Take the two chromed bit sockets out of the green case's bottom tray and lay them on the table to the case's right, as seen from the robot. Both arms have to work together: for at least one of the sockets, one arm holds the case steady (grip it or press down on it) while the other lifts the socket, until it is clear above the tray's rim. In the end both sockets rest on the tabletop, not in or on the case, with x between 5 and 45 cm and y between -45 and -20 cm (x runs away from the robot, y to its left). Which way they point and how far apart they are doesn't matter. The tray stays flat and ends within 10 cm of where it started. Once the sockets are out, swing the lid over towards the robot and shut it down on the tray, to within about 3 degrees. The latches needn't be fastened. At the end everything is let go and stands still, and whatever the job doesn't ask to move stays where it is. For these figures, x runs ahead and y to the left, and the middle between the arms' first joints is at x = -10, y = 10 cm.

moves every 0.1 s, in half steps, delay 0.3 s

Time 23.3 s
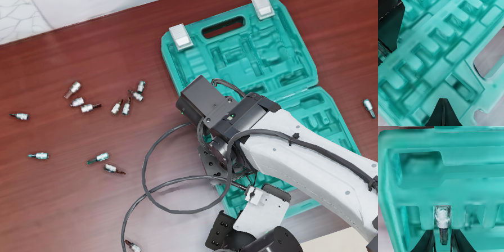C575 R516685284500600499594500535013 L526680263529576559590500456000

L491524484490504506500
L491524484490504506500
L491524484490504506500
R500480500500500500504 L491524486490504506500
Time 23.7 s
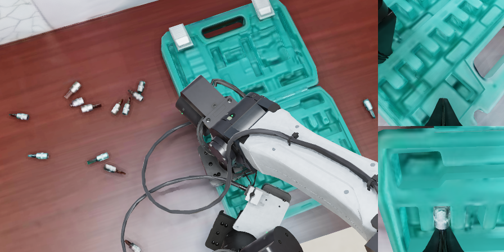C575 R516685284500600499594500535003 L526680263529576559590500456000

R500462500 L491524486490504506500
R500434500 L491524484490504506500
R500408500 L491524484490504506500
R497420503 L491524484490504506500
R500446502 L491524484490504506500
R502474498 L491524484490504506500
R500484498 L491524484490504506500
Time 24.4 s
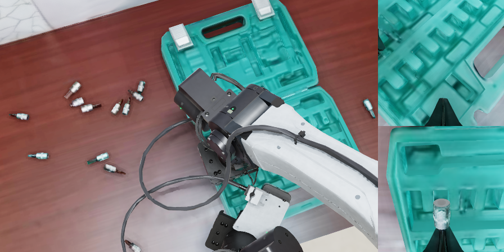C575 R515676284501600499594500535003 L526680263529576559590500456000

R495484503 L491524484490504506500
R494484507 L491524486490504506500
R492484508505500503500 L491524484490504506500
R492486508505500503500 L491524484490504506500
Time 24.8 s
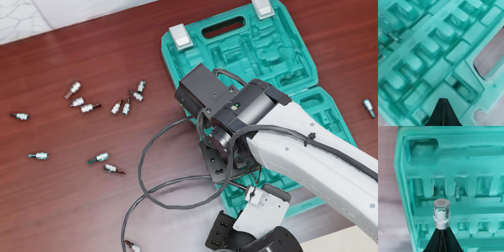C575 R517675283502600497594499535003 L526680263529576559590500456000

R494490507 L491524486490504506500
R499496504 L491524486490504506500
L491524484490504506500
L491524484490504506500
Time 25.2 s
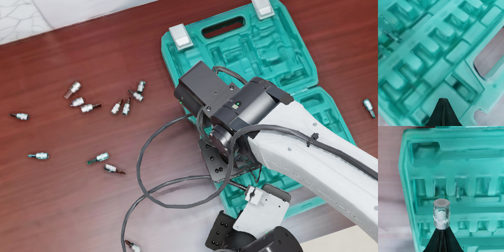C575 R516673284501600499594500535003 L526680263529576559590500456000

L491524484490504506500
R520500523500490500500 L491524486490504506500
R539500545500482500500 L491524484490504506500
R554500563500472500500 L491524484490504506500
R559504568498466500500 L491524484490504506500
R558508564497458497500 L491524484490504506500
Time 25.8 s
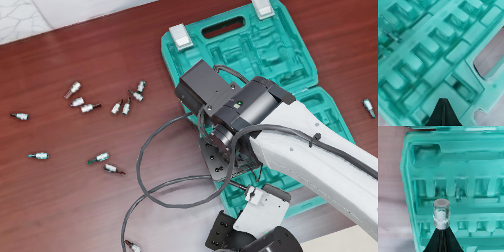C575 R518672286500600499593500536003 L526680263529576559590500456000

R556516561495456497500 L491524486490504506500
R557518559493454496500 L491524486490504506500
R558518562495454497500 L491524484490504506500
R556516561495454497500 L491524484490504506500
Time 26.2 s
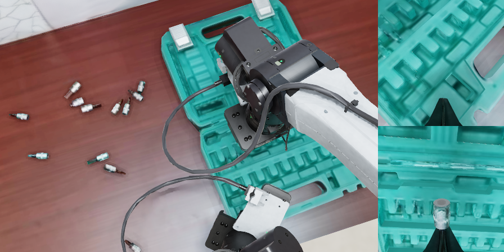C575 R527671298499600501589500546003 L526680263529576559590500456000

R559518560495454497500 L491524484490504506500
R559518560493454496500 L491524484490504506500
R559520560493456496500 L491524484490504506500
R559520560493456496500 L491524484490504506500
